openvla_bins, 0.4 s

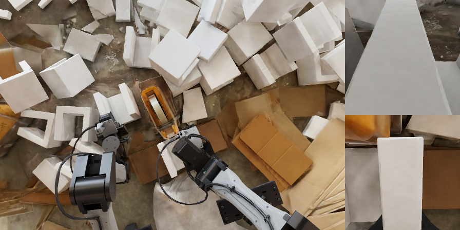R 72 118 851, -11 -14 98, 91 -41 4, 19. L -248 4 943, -34 -81 48, 93 -37 3, 19. Camera 970, 0 -8 -100

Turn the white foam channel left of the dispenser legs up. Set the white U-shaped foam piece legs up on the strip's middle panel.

128 128 128 128 128 128 0 128 129 129 127 129 128 143
